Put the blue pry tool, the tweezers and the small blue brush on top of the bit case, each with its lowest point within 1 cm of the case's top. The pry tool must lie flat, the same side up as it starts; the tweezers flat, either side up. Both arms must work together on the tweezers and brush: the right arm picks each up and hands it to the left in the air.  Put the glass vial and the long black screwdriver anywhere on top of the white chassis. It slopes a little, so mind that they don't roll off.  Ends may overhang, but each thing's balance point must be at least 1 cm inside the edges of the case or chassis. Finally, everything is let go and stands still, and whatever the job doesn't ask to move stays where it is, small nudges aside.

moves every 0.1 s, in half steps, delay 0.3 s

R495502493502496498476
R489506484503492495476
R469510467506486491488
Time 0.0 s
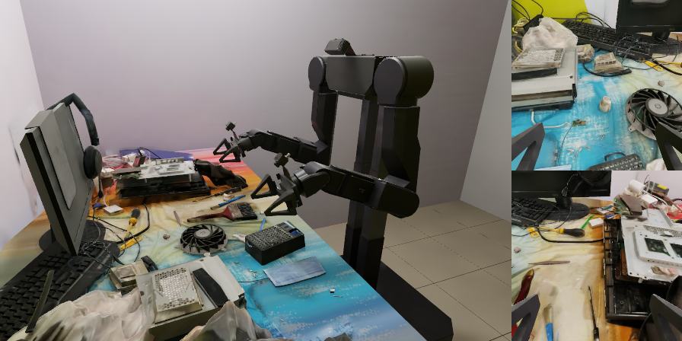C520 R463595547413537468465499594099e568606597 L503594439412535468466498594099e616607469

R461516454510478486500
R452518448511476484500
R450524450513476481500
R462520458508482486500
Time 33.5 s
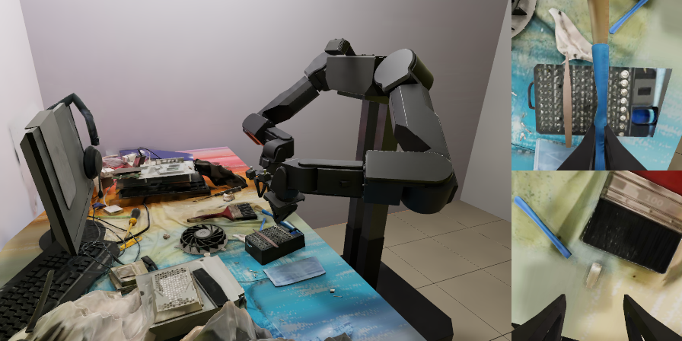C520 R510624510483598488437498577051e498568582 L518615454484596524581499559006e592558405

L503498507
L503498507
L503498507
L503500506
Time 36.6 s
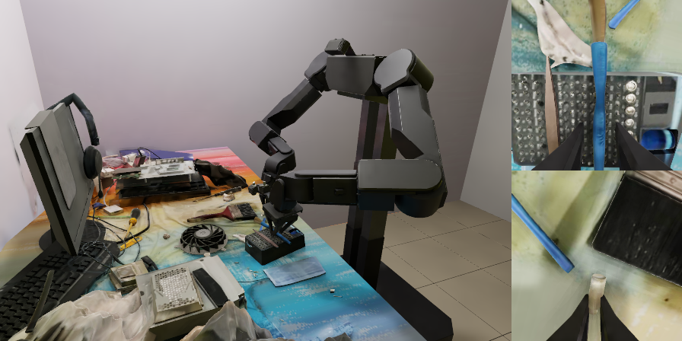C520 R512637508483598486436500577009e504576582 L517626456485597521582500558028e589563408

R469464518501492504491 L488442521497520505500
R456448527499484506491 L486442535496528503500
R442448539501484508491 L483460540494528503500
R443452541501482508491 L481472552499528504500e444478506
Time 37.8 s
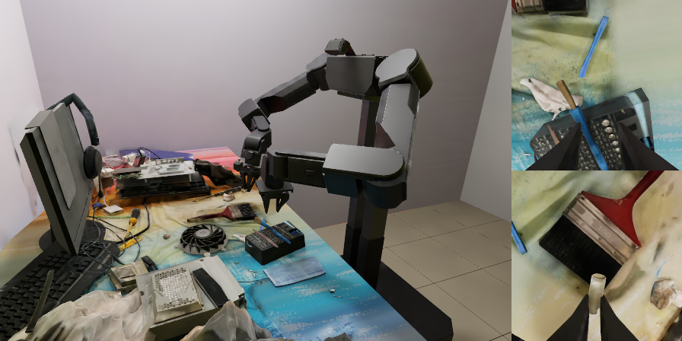C520 R492619520482597481415494553009e493554602 L514616473495598517598501522033e570558412

R427478546501500508491 L485500529496514501500
R438482538501496506491 L486502521498514500500e464482515
R441482533501484506491 L485508517496518501500e459478518
R416474550502488510491e509464545 L480512524492522501500
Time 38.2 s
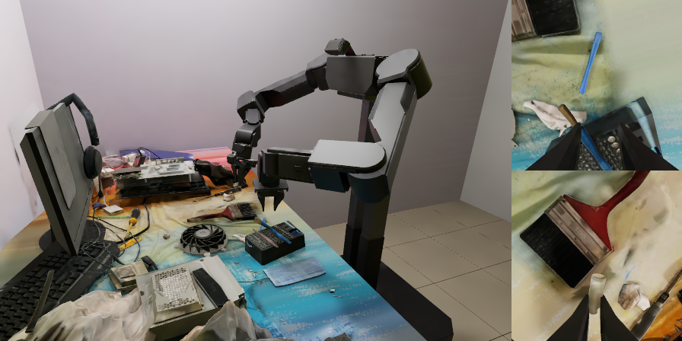C520 R484614525481596478410492542009e492546609 L512618479498599515600501510033e562555415

R429484546503500507491e509478537 L486506523496514501500
R436486540501498506491 L488508514496510501500
R438484540501486506491 L489510508496512501500
R413474555502488510491 L487512517496514501500
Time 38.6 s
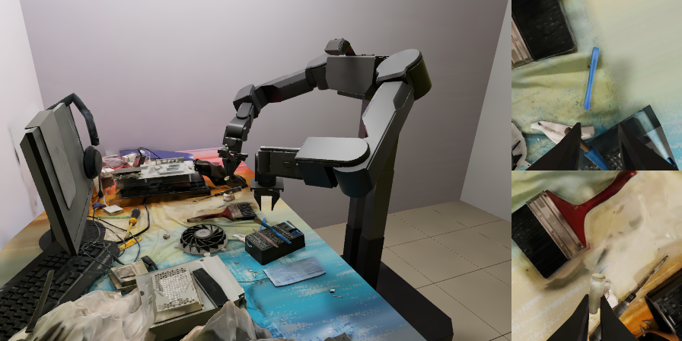C520 R475610530482595476405490531009e492540615 L510620484500599512600500497033e555554419

R428486550503498507491 L488506512498510500500e475490517
R433490545503498506491 L489500506498506500500e483486509
R439490542501486506491 L489500494496504501500
R415482557502490510491 L490502502498506502500
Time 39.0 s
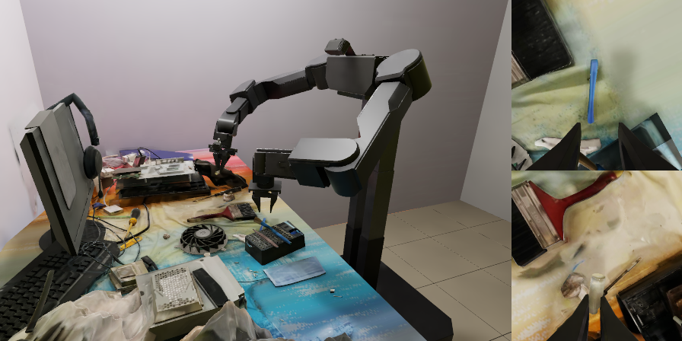C520 R465606535482594473403487519009e493534619 L510624487502599510599500488033e551555423

R431488554503500507491 L494502501
R437494553505498505491 L496498501
R438494548503486506491 L496496499
R415486557504488509491e498486500 L496496499
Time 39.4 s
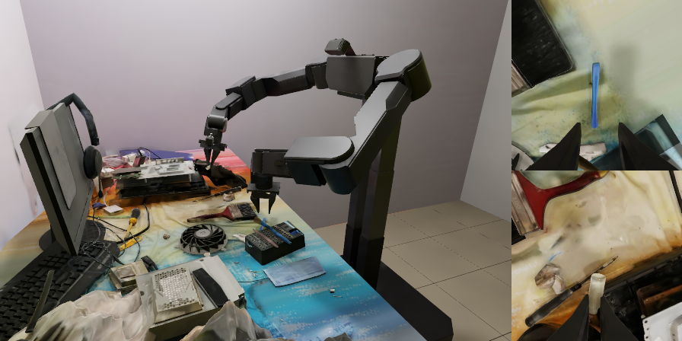C520 R455603540482594470402484508009e493530620 L509625488502600509599500484033e549554425

R435488543503498507491e500494500 L496496499
R438492536499498504491 L496496501
R439494534499484504491 L496496501
R419490546501490508491 L498496500
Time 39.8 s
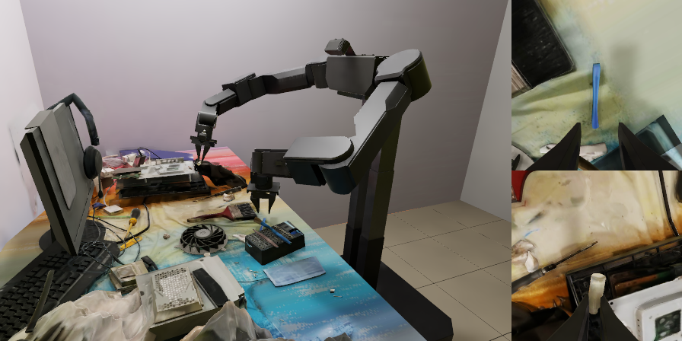C520 R445602548482594470402480496009e492526620 L509625488502600509599500484033e549554425

R438490538501496506491
R453502533503498504491
R462508527505494503491
R462504525503496504491
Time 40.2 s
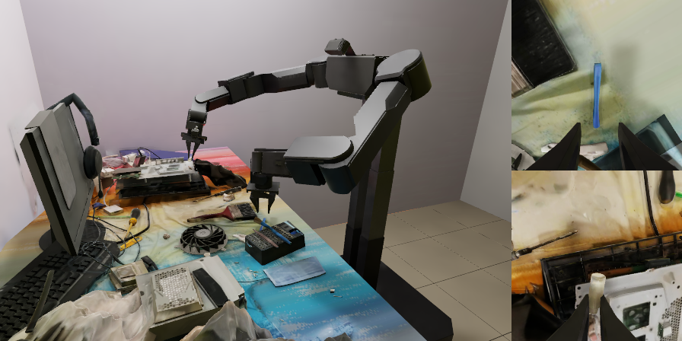C520 R435600553483592465404477485009e491524617 L508625488502600509599500483033e549554425

R468500522501496504491
R472502524
R479504518502500502491
R481504516502498502491
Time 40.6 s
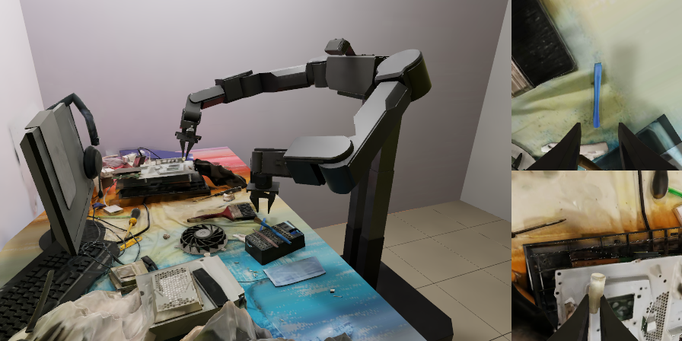C520 R429600556484592464405475479009e489523614 L508625488501600509599500483033e549554425

R483504515502498502491
R481504516504498501491
R483506515
R486504513
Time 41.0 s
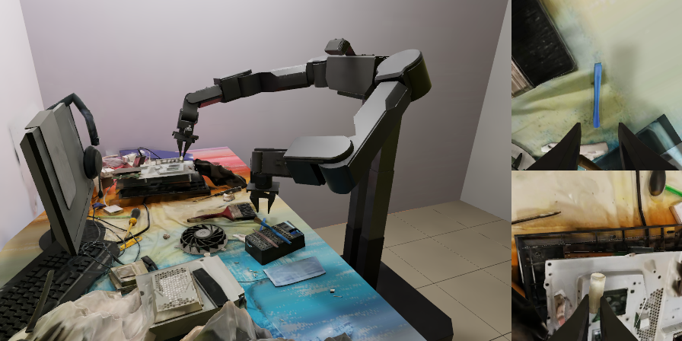C520 R426600558484592464406474476009e488522612 L508625488501600509599500483033e549554425

R490502512
R494502511
R494502511
R496502509
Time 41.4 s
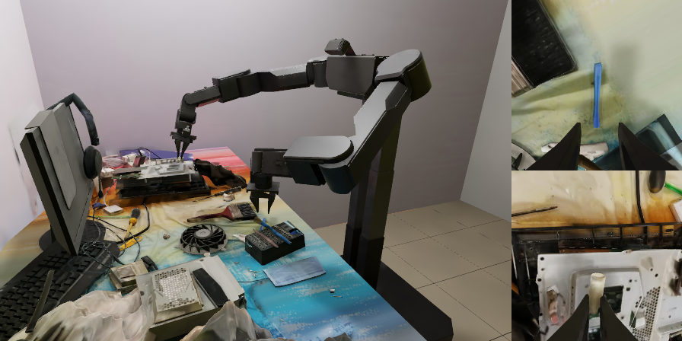C520 R424601559484592464407474475009e487522609 L508625488501600509599500483033e549554425

R496502509
R497500507
R499500504
hold
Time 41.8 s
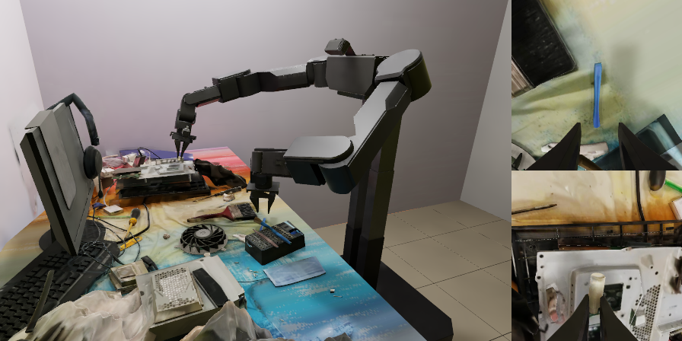C520 R423601560484592465407474475009e487522609 L508625488501600509599500483033e549554425

hold
R499510504500498500491 L500508502
R499518504 L501514504
R501534504500498500491 L503532506500502498500
R504544501 L506548511
R511552504501498496491 L511560514499502496500
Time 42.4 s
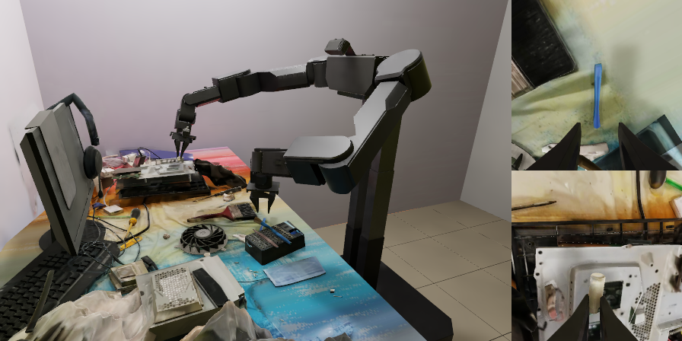C520 R423602561484592465407474474009e487522609 L508625488501600509599501483033e549554425

R511550506501496496491 L513562514
R504532501 L510548510
R504520501 L507536507499500496500
R504512499 L505524503
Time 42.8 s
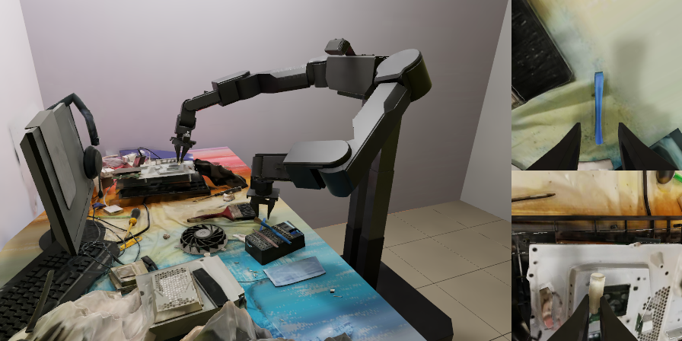C520 R422608562484592464408473472009e487524607 L508632489500600509598502480033e549557428

R506512499 L505518503
R508510499 L504518501
R507512497 L504518501
R507512497500500498517 L504518501
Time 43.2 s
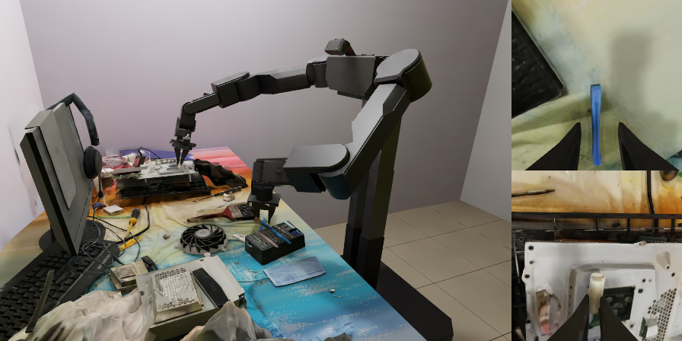C520 R422610562484592464408473472009e486525606 L509636490501600509598501480033e549560429

R506508497500500500517 L506518501
R504502497500500500514 L506516501499500496484
L506514501499500496484
R502490500 L502512500500498498481
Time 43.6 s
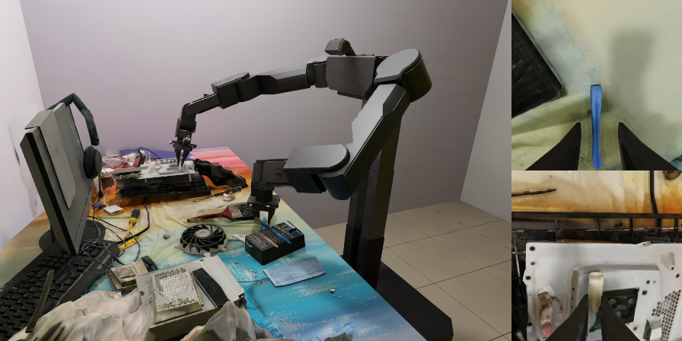C520 R422611563484592465408474472016e486526606 L509637490500600509598501480033e549560429

R502484502 L500512500500496498490
R505470505502494502514 L500512498498498498489
R505458513502490502514 L500510498500498498493
R507448513505480505508 L500510498500498498493
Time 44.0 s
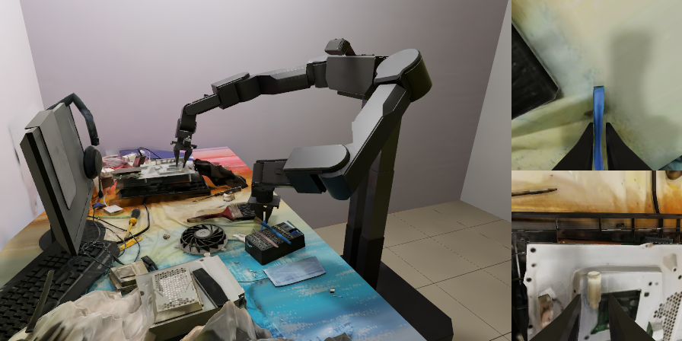C520 R423611562485592465408474472024e486525606 L509637490501600509598501479009e549560430

R516452511507474505500 L500510498498498498493
R536468506509468502500 L499506494
R539476503511464502500 L497504494
R547486499511464502500 L497496494500496498493
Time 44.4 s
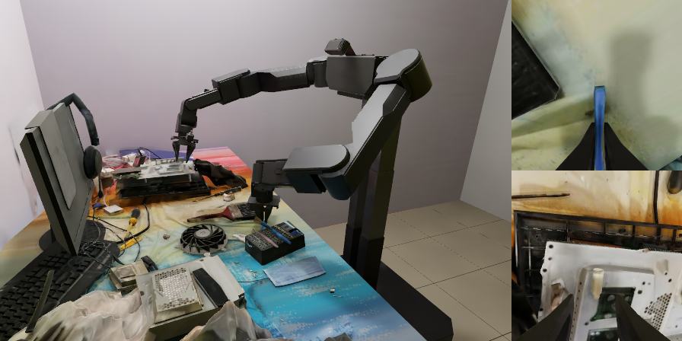C520 R426605562488593466411475461037e487521608 L509637490501600509598501479007e549560430

R546490495511464504500e508484519 L499490492498494498493
R548496497511464502500 L502472487500484500493
R550498493506466501500 L505454485500478502493
R546500495509462502500 L515442471500474502493
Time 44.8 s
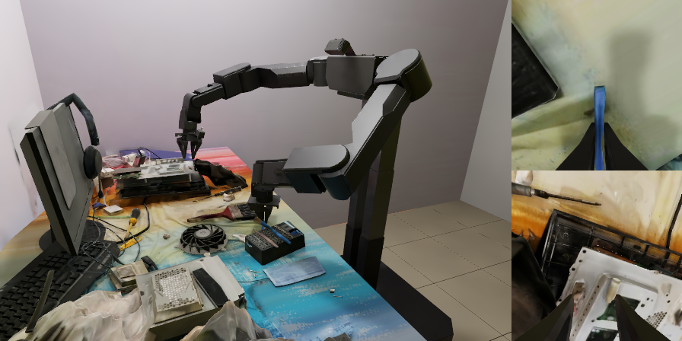C520 R434602562495596471425478438037e487516610 L510637490502600509598500480007e549560429

R548502497511464502500 L519436460500466502493
R546506497511464504500 L526440452501464504493
R548506493509462502500 L532444451503464504493
R546508497510464500500 L539454450504464501493
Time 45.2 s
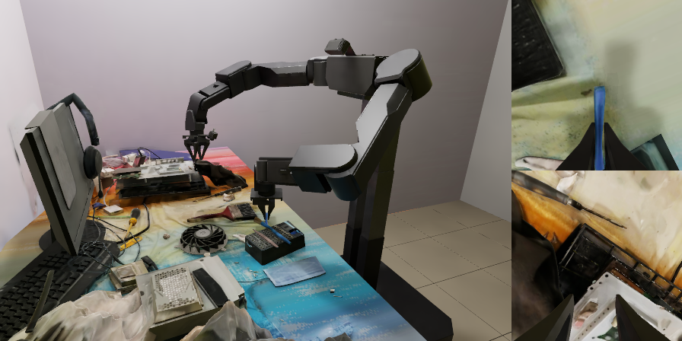C520 R443603560502597477443482420037e488514611 L512630487502600508600498498007e553559424

R544510496511464502500 L547462448502464500493e565468445
R545512491511464502500 L549470446502462500493e563462447
R548514487509462502500 L548474440500466500493
R546514483509460502500 L541484448500470500493
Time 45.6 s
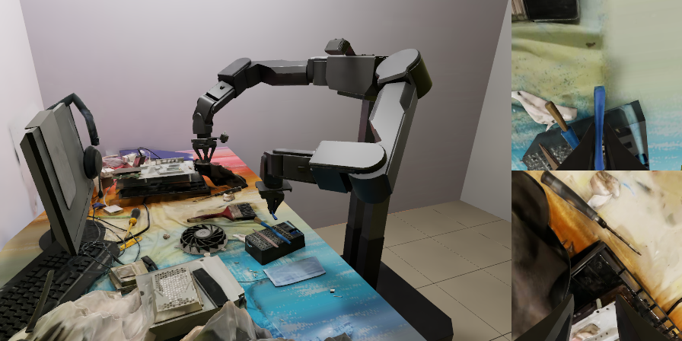C520 R452605559505599485466488407037e488512610 L516619477498600508596500527007e565555413

R546516485510462500500 L537494458500472500493
R544518486511462502500e495514487 L530504474502480500493
R544520486509460502500e496522491 L523506481502488500493e519478484
R552528484506464497500 L512502490502494500493e502474489
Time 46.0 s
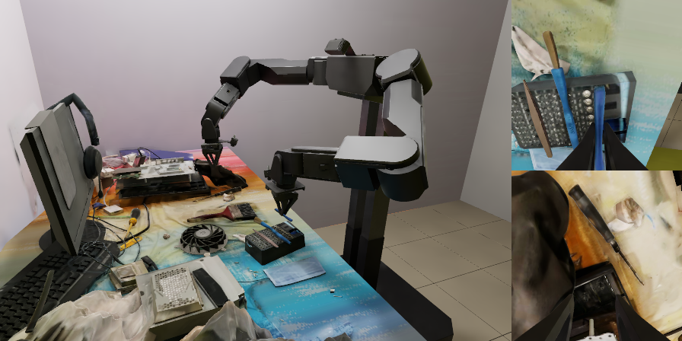C520 R460609558507600494492495401037e487511608 L523616466495600507586501551007e576549405

R547532489510464498500 L511498492
R529518492506478499500 L503496495
R521518494506480499500e500526498 L503494495
R518522499506478501500e500532502 L503494495
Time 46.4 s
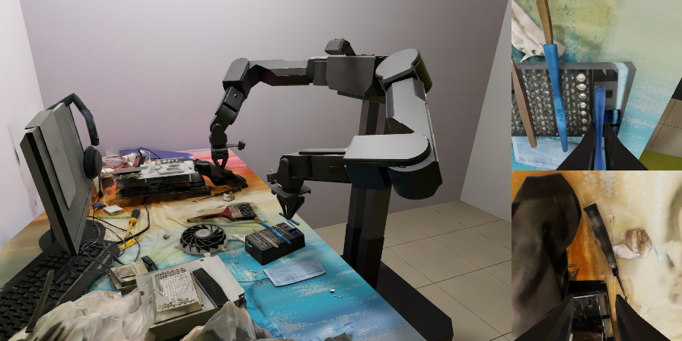C520 R467613556505600503518502402037e486513605 L526617463495600507582500557007e579547403

R531528492502482498500 L503494495e495480495
R518512497502486500500 L501496496e491478496
R509510496502488500500 L501498496
R506510497502488502500e500520502 L504502501
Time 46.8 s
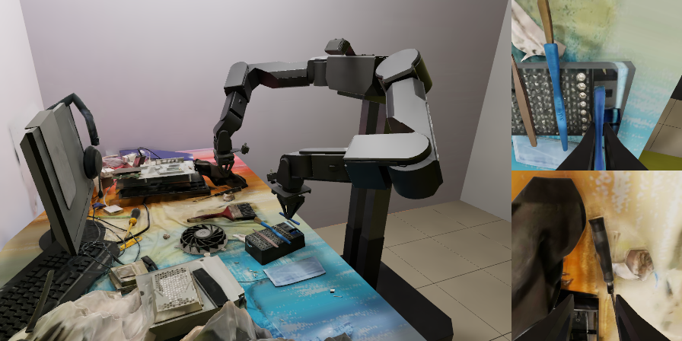C520 R471618555504600509533507406037e485517602 L526617463495600508582499557007e579547403

R506512499504488501500e503526504
R515516493502490498500 L502502502
R507508497500492500500
R503506495500490502500 Le489484498
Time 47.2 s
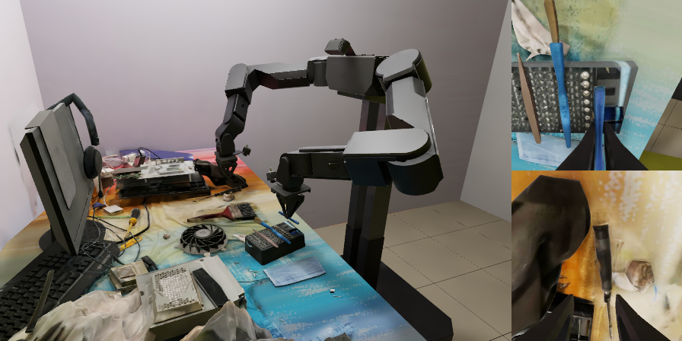C520 R473620555502599512542510410037e484519601 L526616463494600507582500557007e578544403

R504510497502488502500e503518504 Le489482498
R504506497502492500500e503518506 L497496494
R509506494
hold
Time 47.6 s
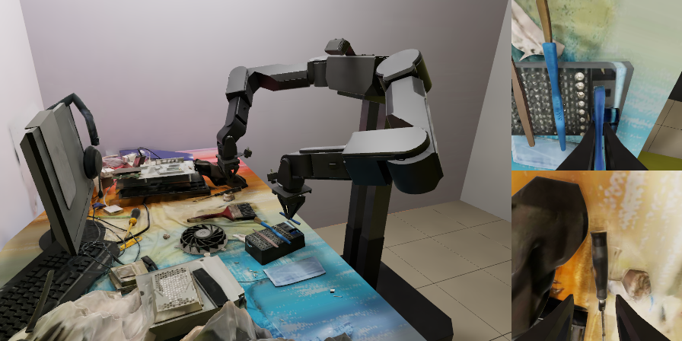C520 R474622555501599514548511413037e485522601 L527617463496600508582499557007e578544403

R498496498
R498496498
R498496498
hold
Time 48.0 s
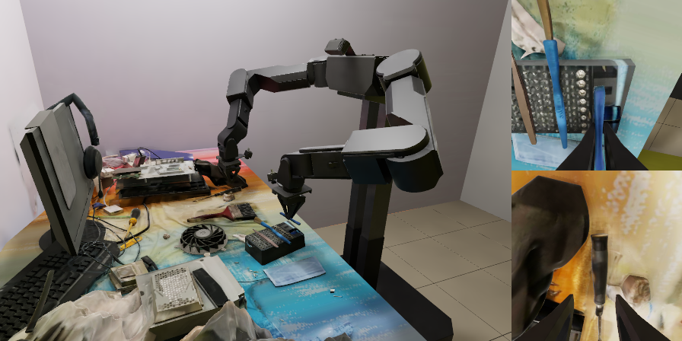C520 R475623555501599515550512414037e485524601 L527617463496600508582499557007e577542402

hold
hold
hold
hold
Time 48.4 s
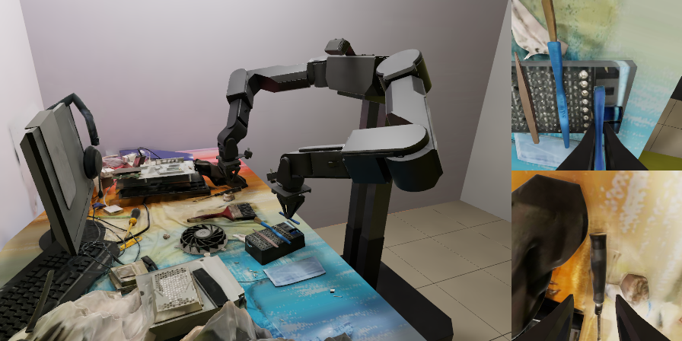C520 R475623554501599514550511414037e485524601 L526616463495600508582500557007e577542402

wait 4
R500508500 L500510502
R502514500 L500518502
R502532502 L500534500
R504546501 L498546498
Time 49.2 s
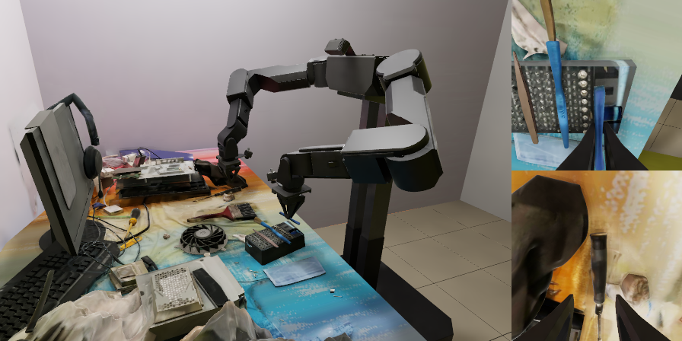C520 R475623555501599514550511414037e485524601 L526616463495600508582500557007e577542402

R502552502e505550495 L501552496
R503550493502496500500e506550491 L500546502
R504542491 L497532507
R501530494 L497522507
